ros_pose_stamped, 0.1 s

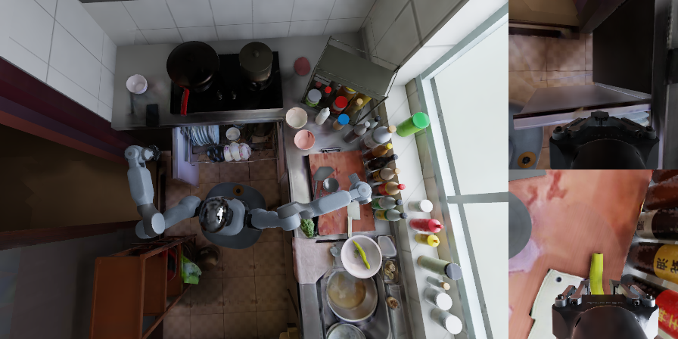R 299 -773 65, 18 -39 -90, 52 -74 42, 32. L 289 460 55, 30 8 -95, 92 24 31, 0. Camera 62 -198 1366, 18 5 -98, 20 -98 -1
right_pose: {position: {x: 0.2988, y: -0.7734, z: 0.0650}, orientation: {x: 0.933, y: 0.285, z: 0.032, w: 0.217}}
right_gripper: {position: 0.0323}
left_pose: {position: {x: 0.2889, y: 0.4596, z: 0.0555}, orientation: {x: 0.605, y: 0.781, z: 0.123, w: 0.096}}
left_gripper: {position: 0.0000}

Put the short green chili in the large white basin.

right_pose: {position: {x: 0.2985, y: -0.7777, z: 0.0509}, orientation: {x: 0.934, y: 0.285, z: 0.028, w: 0.214}}
right_gripper: {position: 0.0339}
left_pose: {position: {x: 0.2889, y: 0.4597, z: 0.0554}, orientation: {x: 0.605, y: 0.781, z: 0.123, w: 0.096}}
